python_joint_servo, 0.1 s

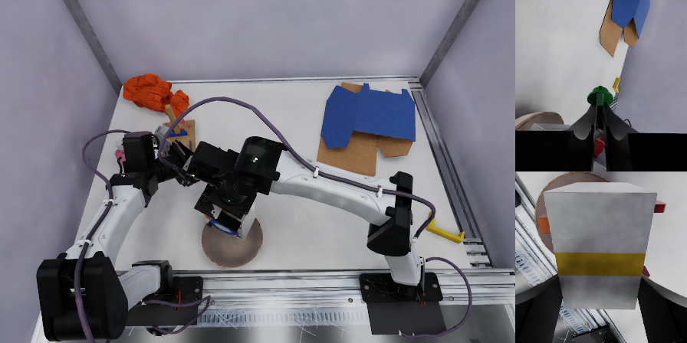R joints 72 118 124 -76 6 5, 147 104 196, 19 30 -93, 90 -43 5, 70. L joints 1 65 38 -14 44 -54, 278 170 175, 56 -69 -46, 23 -41 89, 5. Camera -137 47 855, 50 1 -86, -1 -100 -2
right.servo_j([1.250, 2.060, 2.162, -1.333, 0.097, 0.095])
right.gripper.move(0.070)
left.servo_j([0.019, 1.141, 0.669, -0.249, 0.768, -0.941])
left.gripper.move(0.005)

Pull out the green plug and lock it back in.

right.servo_j([1.346, 2.072, 2.138, -1.328, 0.342, 0.025])
right.gripper.move(0.028)
left.gripper.move(0.000)
